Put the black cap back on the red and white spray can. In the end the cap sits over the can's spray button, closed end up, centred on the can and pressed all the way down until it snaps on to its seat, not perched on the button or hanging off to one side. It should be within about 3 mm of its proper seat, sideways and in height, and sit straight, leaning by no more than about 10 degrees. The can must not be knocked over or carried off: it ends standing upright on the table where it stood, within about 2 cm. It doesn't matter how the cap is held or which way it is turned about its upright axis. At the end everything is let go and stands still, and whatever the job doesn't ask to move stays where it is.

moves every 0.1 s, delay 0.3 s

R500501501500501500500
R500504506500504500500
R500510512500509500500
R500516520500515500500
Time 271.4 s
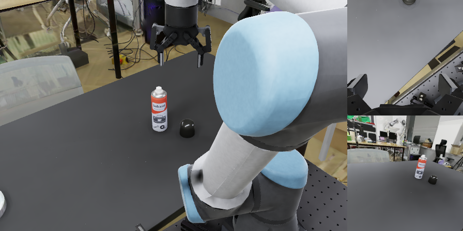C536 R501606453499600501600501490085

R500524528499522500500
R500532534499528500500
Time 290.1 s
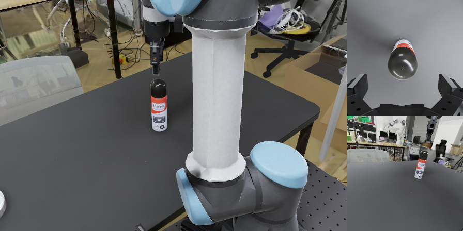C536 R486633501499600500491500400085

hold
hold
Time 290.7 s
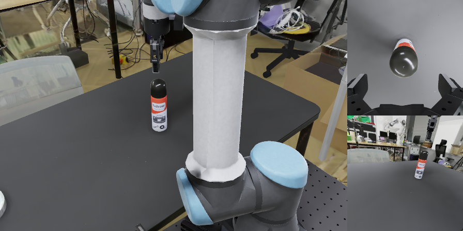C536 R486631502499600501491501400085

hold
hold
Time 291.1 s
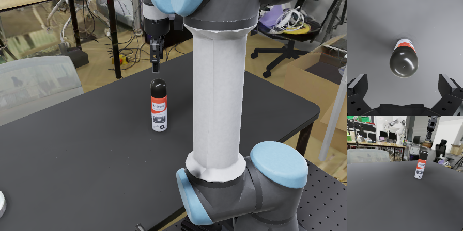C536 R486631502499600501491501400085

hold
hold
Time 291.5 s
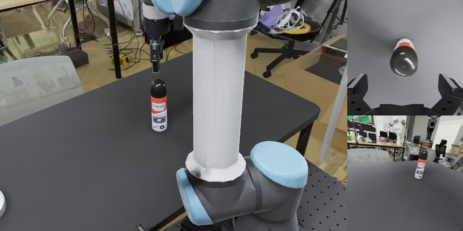C536 R485631502499600501491501400085

hold
hold
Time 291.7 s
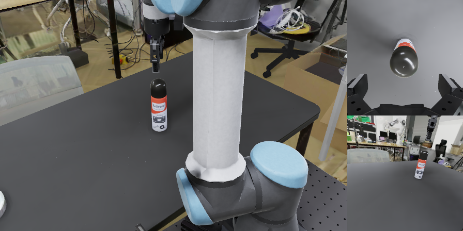C536 R486631502499600501491501400085

done
